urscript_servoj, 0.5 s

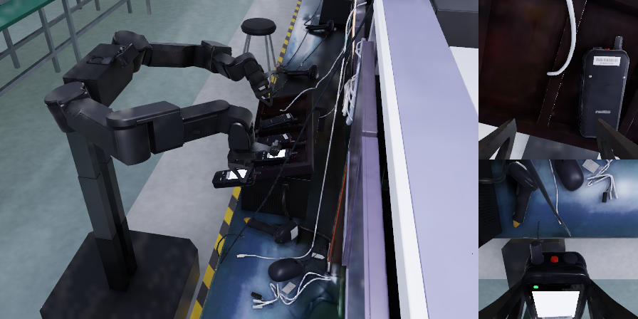R joints -106 38 107 -88 -110 -48 75, 631 -236 357, 9 0 -100, -2 -100 0, 54. L joints 66 -44 -64 103 52 71 -89, 625 280 309, 44 9 -89, 33 -94 7, 71. Torso joints 10. Base. Camera 800 -1183 1143, -15 78 -61, 98 19 0
servoj([-1.8500, 0.6699, 1.8720, -1.5424, -1.9219, -0.8360, 1.3121]) # right
rq_move(117) # right
servoj([1.1559, -0.7665, -1.1212, 1.7968, 0.9049, 1.2467, -1.5594]) # left
rq_move(73) # left
set_torso([0.010])
set_base([0.000, 0.000, 0.0000])

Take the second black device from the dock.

rq_move(223) # right
rq_move(69) # left
set_base([0.000, -0.025, 0.0000])
